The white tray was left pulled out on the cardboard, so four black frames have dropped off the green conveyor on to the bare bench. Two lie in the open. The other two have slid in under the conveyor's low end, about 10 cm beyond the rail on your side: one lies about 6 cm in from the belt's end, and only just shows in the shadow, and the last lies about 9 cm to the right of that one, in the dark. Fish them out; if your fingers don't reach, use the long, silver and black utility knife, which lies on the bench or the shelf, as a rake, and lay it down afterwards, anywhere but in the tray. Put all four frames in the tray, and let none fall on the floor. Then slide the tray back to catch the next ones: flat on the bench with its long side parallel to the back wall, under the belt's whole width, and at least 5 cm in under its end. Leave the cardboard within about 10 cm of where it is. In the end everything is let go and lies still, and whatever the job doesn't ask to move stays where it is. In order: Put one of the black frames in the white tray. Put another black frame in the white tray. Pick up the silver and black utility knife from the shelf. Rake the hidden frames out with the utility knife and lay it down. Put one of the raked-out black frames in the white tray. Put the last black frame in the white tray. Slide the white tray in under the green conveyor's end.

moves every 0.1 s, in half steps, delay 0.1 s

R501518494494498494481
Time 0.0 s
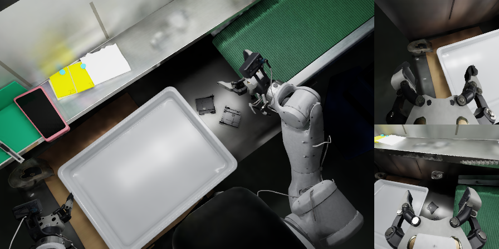C577 R527740354425524561564503577121e591768253 L390769256471557577593499536120e462761158

R505538489491496487481
R508574479484492476489
R509602470476488466500
R512618465473486460500
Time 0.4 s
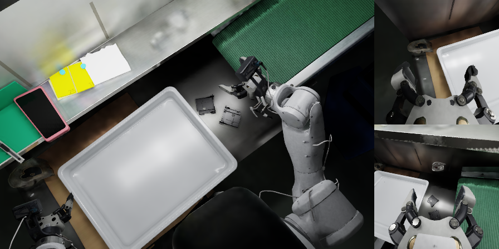C577 R528751351426539555561503579102e595767253 L390769256471557577593499536120e462761158

R513622464473484457500
R513626464473484457500e562472529
R513626464475484456500e567466537
R519632462477484455500
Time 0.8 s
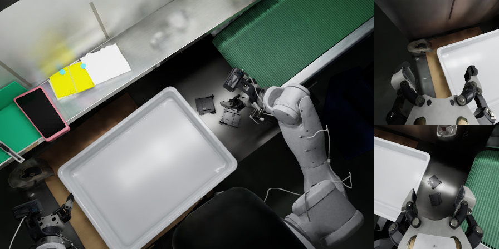C577 R531775344438569537553501585102e604763257 L390769256471557577593499536120e462761158

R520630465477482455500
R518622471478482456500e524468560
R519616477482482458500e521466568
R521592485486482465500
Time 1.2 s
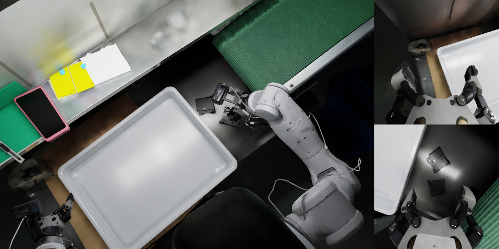C577 R535802337460590518542500591102e609758266 L390769256471557577593499536120e462761158

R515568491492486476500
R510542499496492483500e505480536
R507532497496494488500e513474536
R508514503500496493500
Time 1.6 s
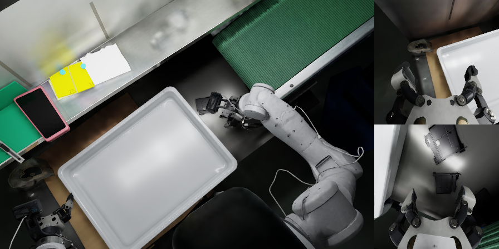C577 R537815335474596509534500594102e610754274 L390769256471557577593499536120e462761158

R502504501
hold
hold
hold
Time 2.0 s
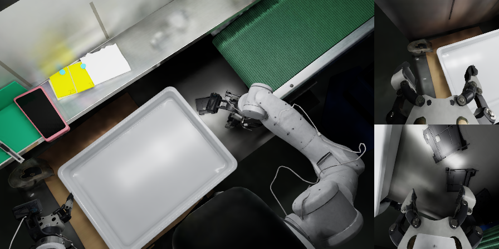C577 R538816335476597509533500594102e610753277 L390769256471557577593499536120e462761158

R495500523500496496495
R491500544500494488495
R484500563502492485500
R476500572502490485500e444474574
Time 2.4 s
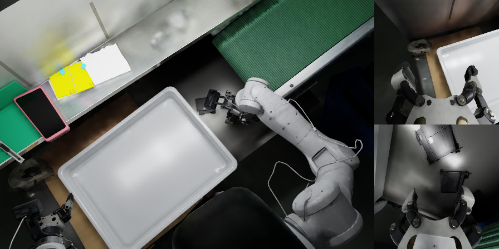C577 R538817341482598508530497595098e606752281 L390769256471557577593499536120e462761158

R480498558501492487500e459468566
R494496548502496489500
R497498524
R495500504
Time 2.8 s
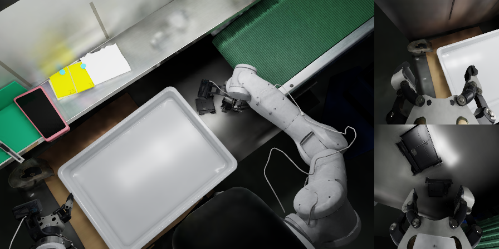C577 R535817351489599509526494596098e598748291 L390769256471557577593499536120e462761158

R497500498
hold
hold
R497502498
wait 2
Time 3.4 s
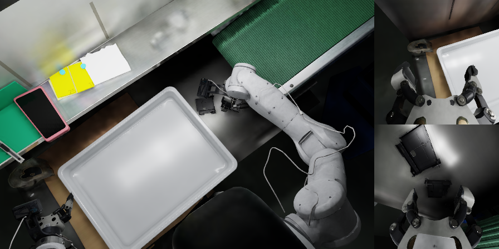C577 R535817351489599508526495597098e597748291 L390769256471557577593499536120e462761158

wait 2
R500506500
R500512500
R500512500
R500514500e508484514
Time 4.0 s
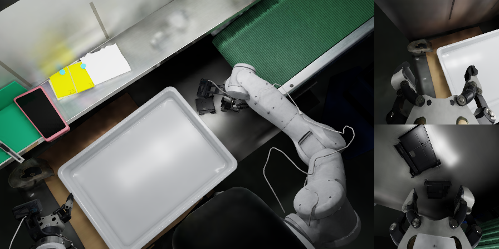C577 R535818351489599509525494597098e597748292 L390769256471557577593499536120e462761158

R502514501e510480518
R510512506
R505512503
R503512502
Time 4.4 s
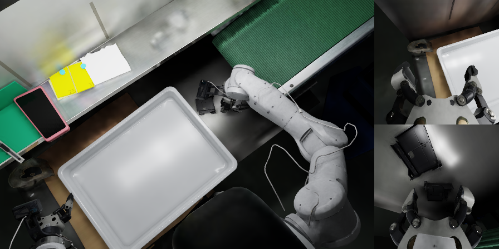C577 R534821351489599508525495597098e598746293 L390769256471557577593499536120e462761158

R500512500
R500514500e503488511
R498514499e504486512
R507512504
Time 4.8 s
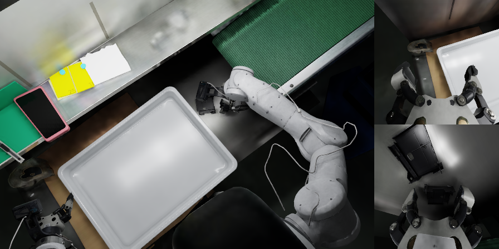C577 R534823351489599508525495597098e597746294 L390769256471557577593499536120e462761158

R505510503
R504508500
R502508501
R501510498
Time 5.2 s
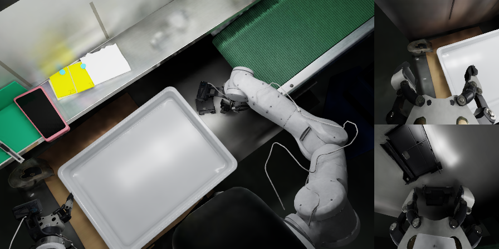C577 R535825352489599509525494597098e598745295 L390769256471557577593499536120e462761158

R501510498
R501510498e500492507
R500500500
R500500500
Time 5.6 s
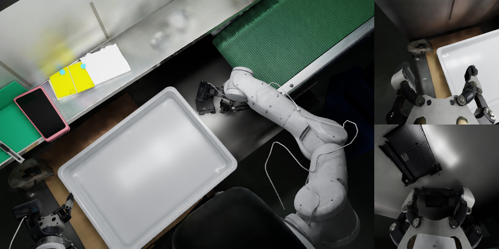C577 R534826352489599509525494597098e597745295 L390769256471557577593499536120e462761158

hold
hold
R500498500
R500494500
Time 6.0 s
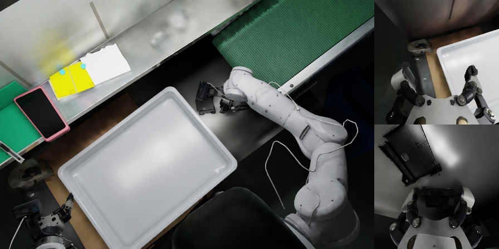C577 R534826352489599508525495597098e597744296 L390769256471557577593499536120e462761158

R500494500
R500496500
R503498502
R503498502
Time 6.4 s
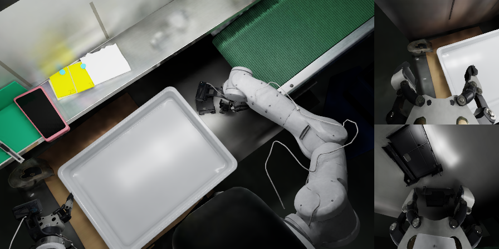C577 R534825352489599508525495597098e597744296 L390769256471557577593499536120e462761158

R503498502
R503498502
hold
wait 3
R500498500502500501460
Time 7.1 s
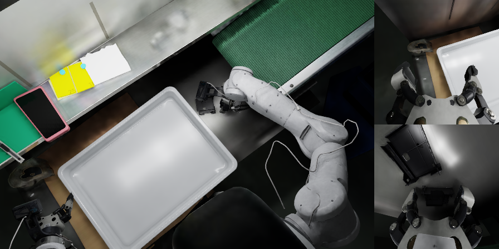C577 R534825352489599508525495597098e598744296 L390769256471557577593499536120e462761158

R500498500502500501460
R501478498500500500460
R500460496500500500460
R486424489501500503460
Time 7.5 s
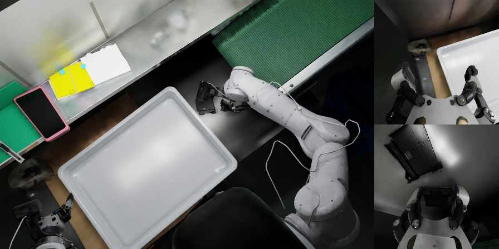C577 R534822351490599508525495597078e599743296 L390769256471557577593499536120e462761158

R474402477502500501460
R448400463e507468523
R428410450e489470529
R414430441
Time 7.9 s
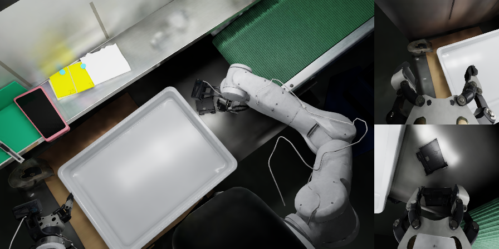C577 R528805345490599508527495596078e600739299 L390769256471557577593499536120e462761158

R401444436
R390460427
R393468430
R391480429
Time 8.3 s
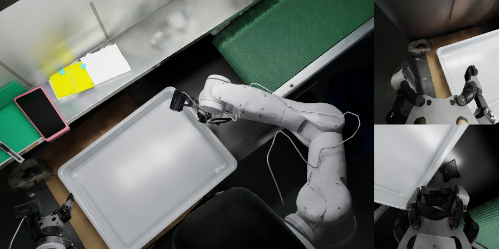C577 R509795331490599508527495596078e590735305 L390769256471557577593499536120e462761158

R391488429
R400520433
R407548437
R444586458e444514488
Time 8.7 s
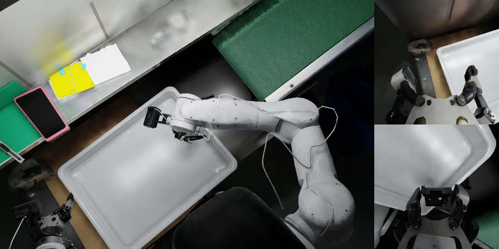C577 R488796318489599509526494596078e574734307 L390769256471557577593499536120e462761158

R474608477e470514488
R503592502
R507568500
R506544501
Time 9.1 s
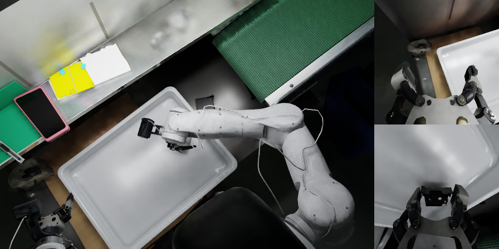C577 R483814315489599509526494596078e567737304 L390769256471557577593499536120e462761158

R507532500
R503520499
R501514498e499492506
R498508496e497490508
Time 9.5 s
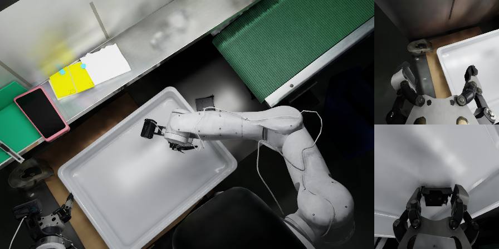C577 R484821315489599509526494596078e567739303 L390769256471557577593499536120e462761158

R499500502
hold
hold
hold
R497498501499498502524
